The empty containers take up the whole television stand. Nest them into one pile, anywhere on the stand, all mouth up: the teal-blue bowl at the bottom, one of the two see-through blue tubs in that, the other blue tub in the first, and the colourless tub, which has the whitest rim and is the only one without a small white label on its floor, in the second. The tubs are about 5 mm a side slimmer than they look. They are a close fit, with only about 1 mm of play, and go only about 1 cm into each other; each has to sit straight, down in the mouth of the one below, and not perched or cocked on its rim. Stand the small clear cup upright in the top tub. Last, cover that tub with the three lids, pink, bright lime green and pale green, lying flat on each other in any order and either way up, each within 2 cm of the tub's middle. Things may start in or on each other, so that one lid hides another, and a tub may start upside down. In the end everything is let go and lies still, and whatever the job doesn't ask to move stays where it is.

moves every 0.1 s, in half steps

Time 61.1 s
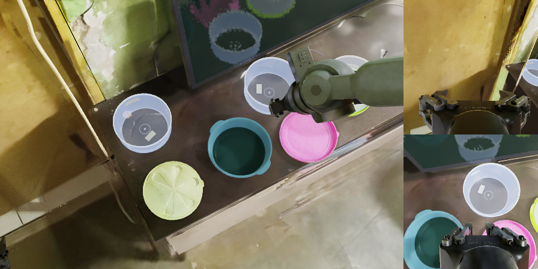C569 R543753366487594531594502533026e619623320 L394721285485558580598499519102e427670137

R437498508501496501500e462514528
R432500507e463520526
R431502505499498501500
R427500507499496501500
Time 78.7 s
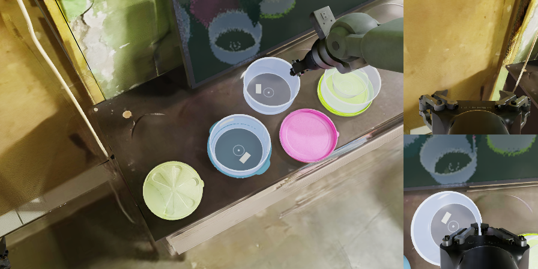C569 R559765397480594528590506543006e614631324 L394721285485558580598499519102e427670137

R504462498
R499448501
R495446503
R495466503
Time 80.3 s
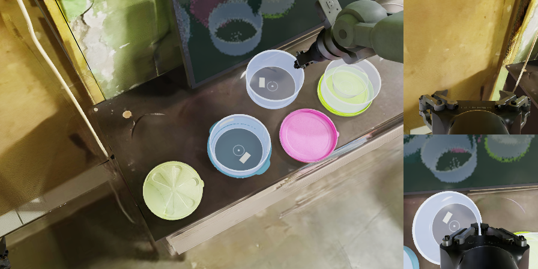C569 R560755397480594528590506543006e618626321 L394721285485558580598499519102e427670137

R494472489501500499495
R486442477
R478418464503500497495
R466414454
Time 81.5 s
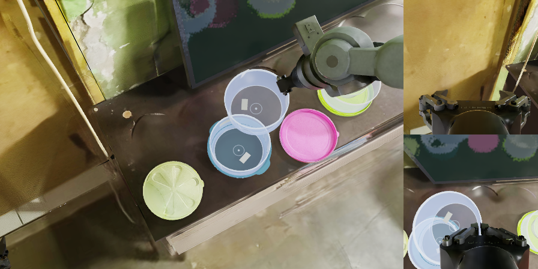C569 R544733369485593533590499543006e627618312 L394721285485558580598499519102e427670137

R470500438e485488511
R471498442
R485500463
R487506470500498497496
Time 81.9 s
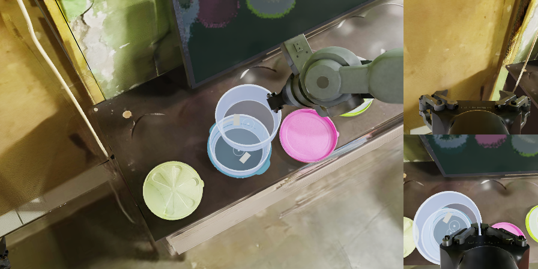C569 R539733360486593533590498543006e625617314 L394721285485558580598499519102e427670137

R488512471
R488516468
R493514475
R495510479
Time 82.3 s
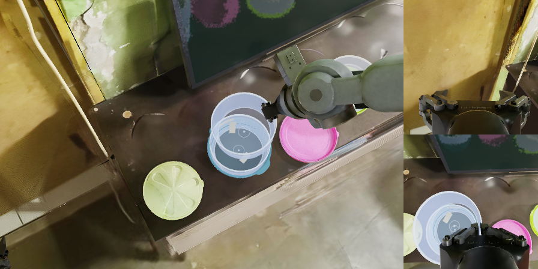C569 R537734356486593533590497544006e623617316 L394721285485558580598499519102e427670137

R498508482
R499510489
R500514492
R501516493501500499496
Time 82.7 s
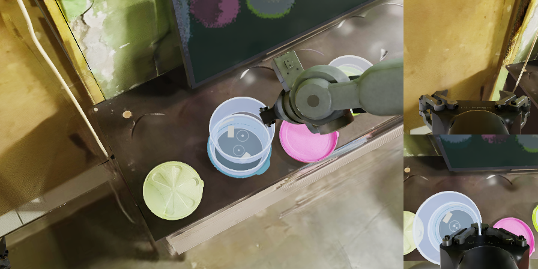C569 R536736354487593533590498544006e622617317 L394721285485558580598499519102e427670137

R503516494
R504514493
R503508494
R503506497
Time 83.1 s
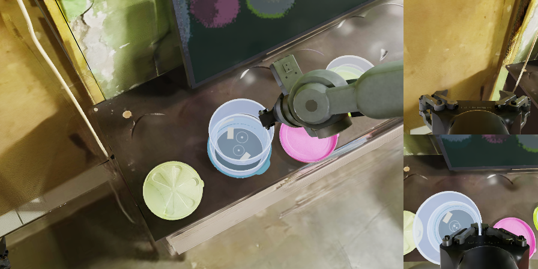C569 R536738354487593534590497544006e621617317 L394721285485558580598499519102e427670137

R503504497
R503504497
R503504497
R503504497
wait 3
R499502499500502497496
R494506497503502494496
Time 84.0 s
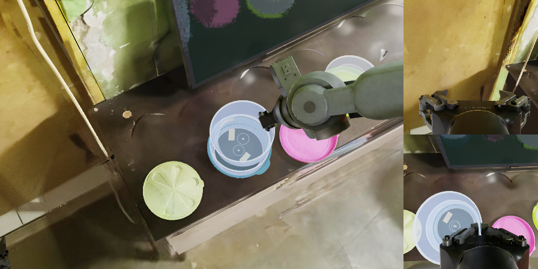C569 R536739353489593534590495543006e620617318 L394721285485558580598499519102e427670137

R491504498
R494506495
R499508499
R500510500
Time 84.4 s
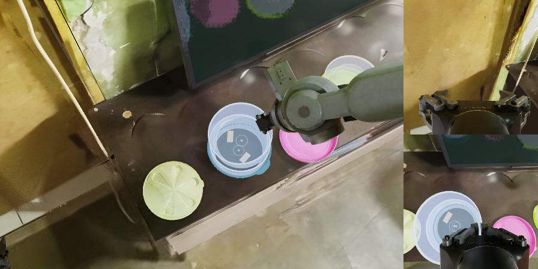C569 R535740353490593535590494543006e618618320 L394721285485558580598499519102e427670137

R494508500
R490504496
R494506497497500503496
R499508501496500507496
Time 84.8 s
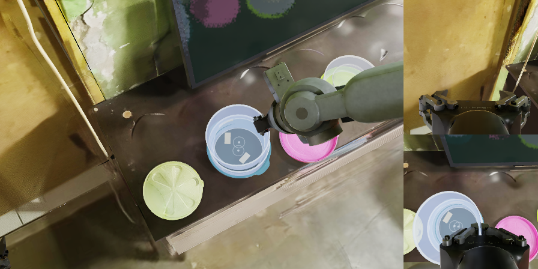C569 R534741353488593534590496544005e618618320 L394721285485558580598499519102e427670137

R506510503496502507496
R509512502496502507496
R509512502495500509496
R510510504495502506496
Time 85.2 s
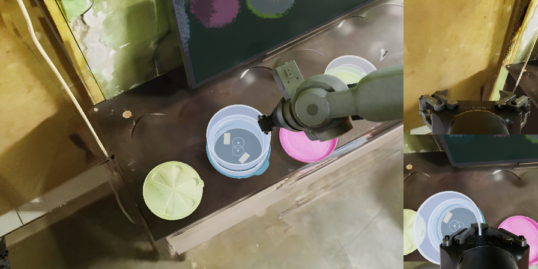C569 R535743353482593531590503544006e622620318 L394721285485558580598499519102e427670137

R510510504496502507496
R506510503496500507496e519514485
R511512502
R503506505
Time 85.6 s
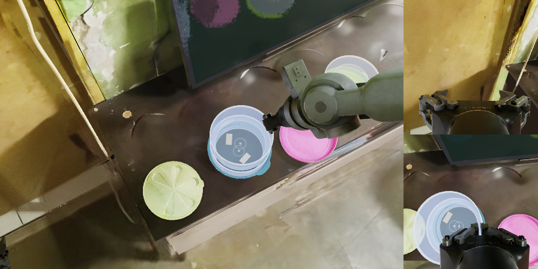C569 R536746353479593529590507544005e624622315 L394721285485558580598499519102e427670137

R500506503
R499508501
R500500500
R500500500
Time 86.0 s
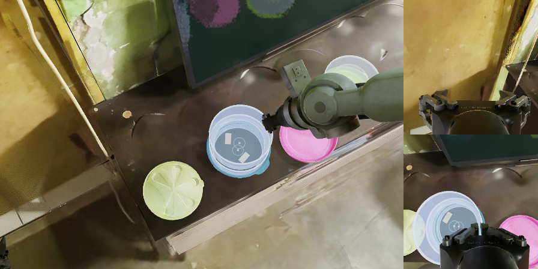C569 R536746354478593529590507544006e624622316 L394721285485558580598499519102e427670137

hold
hold
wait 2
R500500500500500500522
R500500500500500500522
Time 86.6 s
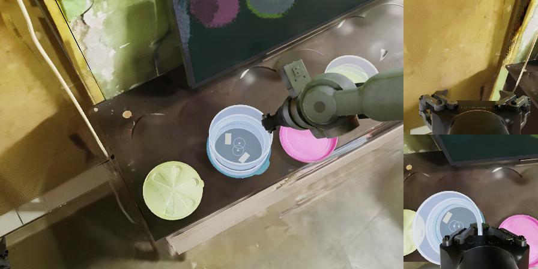C569 R536746354478593529590507544015e624622316 L394721285485558580598499519102e427670137

R500500500501500501517
R500500500501500501505
hold
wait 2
R500492500
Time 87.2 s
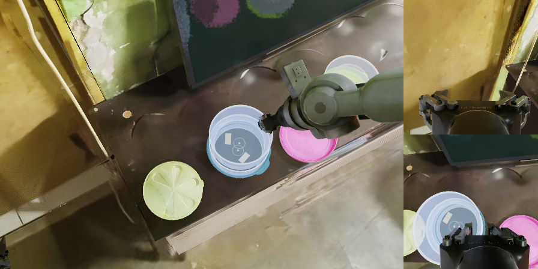C569 R536746354478593529590508544026e625622315 L394721285485558580598499519102e427670137

R500484500
R500466503
R499450504
R506446511501502501500
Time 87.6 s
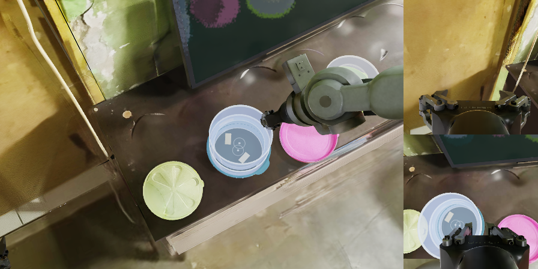C569 R537739353478593529590507544026e628621312 L394721285485558580598499519102e427670137

R515450513501506501500
R538472523500512500496
R556490531501516501500
R557500529501516499500e533520463
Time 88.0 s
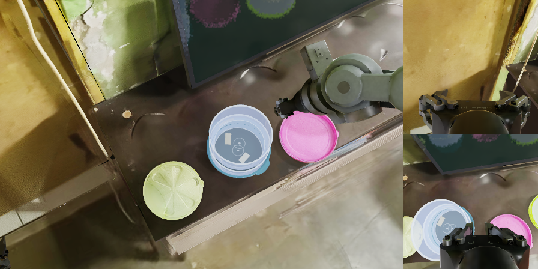C569 R545735357481593530593507536023e634622305 L394721285485558580598499519102e427670137

R557508527501516499500
R558512531501516501500
R568516532500518500500
R545512519499512499500
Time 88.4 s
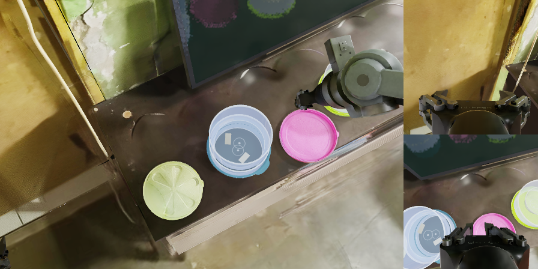C569 R557737363484593532596507526022e639625299 L394721285485558580598499519102e427670137

R542510519500512500500
R557514524500514500500
R572518530499518499500
R545512519499512499500
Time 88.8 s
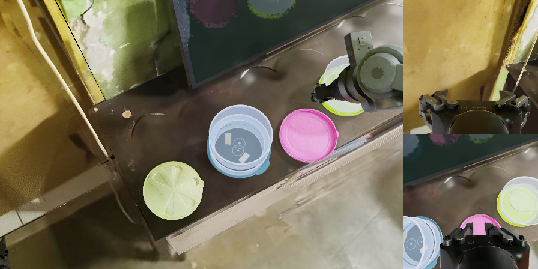C569 R567740367488594533598507517022e642626295 L394721285485558580598499519102e427670137

R544512520500512500500
R557516524500516500500
R572520530500518497500
R545512519500512500500
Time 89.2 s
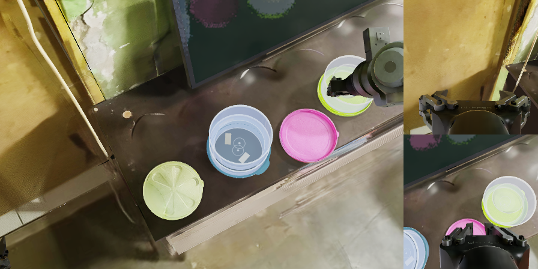C569 R577743372491594534600507507022e643627293 L394721285485558580598499519102e427670137

R545512519500512500500
R558516522500516500500
R571518529499518499500
R546512517499512499500
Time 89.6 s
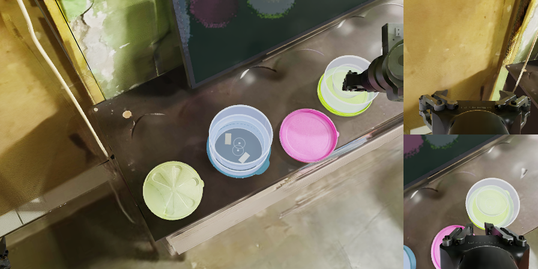C569 R588745376495594535600507497022e644628292 L394721285485558580598499519102e427670137

R545510519501512499500
R557516524500516500500
R569520527499518499500
R548512519500512497500e501508499
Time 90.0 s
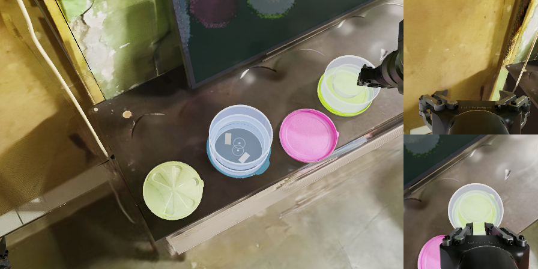C569 R598748380499594535599506487022e644628292 L394721285485558580598499519102e427670137

R539508516500510500500e503510497
R541508518500510500500
R542508519500510500500
R531506517500508500500
